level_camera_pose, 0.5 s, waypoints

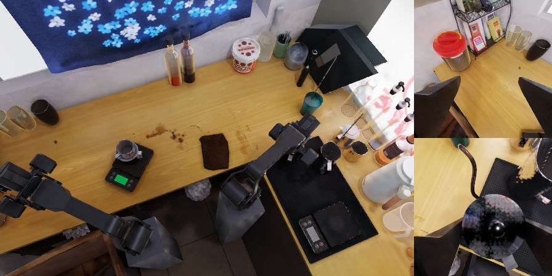R 334 1012 444, 30 91 28, 69 -1 -72, 72. L -573 852 255, -72 62 31, 40 1 91, 86. Camera 1143, 0 90 43, 100 0 0
R584753361530591528569499428072 L357713314428562531540501591086

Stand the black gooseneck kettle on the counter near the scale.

R563750393514592538594499467030
